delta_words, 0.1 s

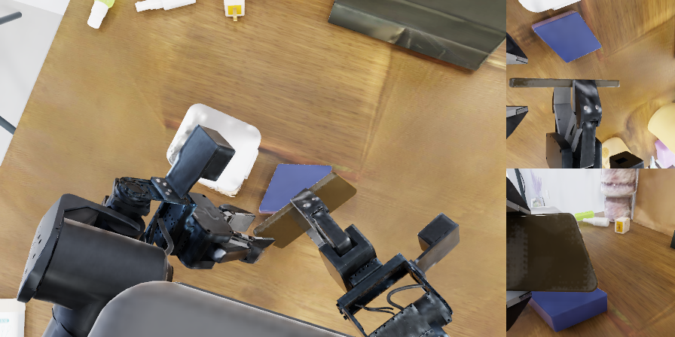R 74 795 103, -51 49 71, 28 87 -39, 73. L 0 762 68, 70 71 1, 51 -50 -70, 43. Camera 913, 0 98 20, 100 0 0

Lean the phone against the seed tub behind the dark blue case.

R up 1 tipaway 0 close 13 L right 7 down 8 away 2 tipaway 0 close 13
